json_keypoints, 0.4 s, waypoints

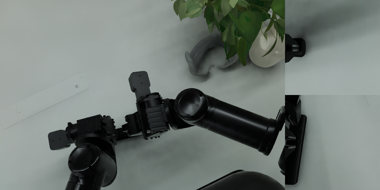R 328 10 39, 6 30 -95, -19 -93 -31, 9. L 341 69 28, -4 -22 -97, 98 -21 1, 0. Camera 194 37 1089, 20 -9 -97, -40 -91 0
{"right": {"points": [321.5, -25.8, 153.2, 330.9, 24.0, 43.5, 325.3, -3.0, 34.6]}, "left": {"points": [345.8, 95.0, 145.5, 350.8, 66.6, 28.6, 331.3, 70.7, 28.4]}}

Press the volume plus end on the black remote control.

{"right": {"points": [317.3, -53.0, 204.1, 333.2, 23.6, 103.5, 316.2, -56.0, 76.7]}, "left": {"points": [345.8, 96.2, 161.5, 369.6, 64.1, 44.5, 310.9, 76.6, 44.5]}}
